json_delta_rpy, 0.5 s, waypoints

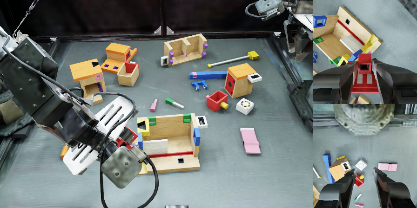R -3 -311 209, 1 1 -100, -100 0 -1, 29. L -223 90 139, 33 -34 -88, -56 68 -47, 20. Camera -562 8 586, 72 3 -70, 1 -100 -3

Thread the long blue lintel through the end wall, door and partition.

{"right": {"position": {"x": 0.2, "y": 0.0, "z": 0.0}, "rotation": {"roll": 0.0, "pitch": -0.1, "yaw": -0.1}, "grip": 0.48}, "left": {"position": {"x": -16.9, "y": -50.8, "z": -23.2}, "rotation": {"roll": 15.3, "pitch": 2.6, "yaw": -15.8}, "grip": 0.00}}
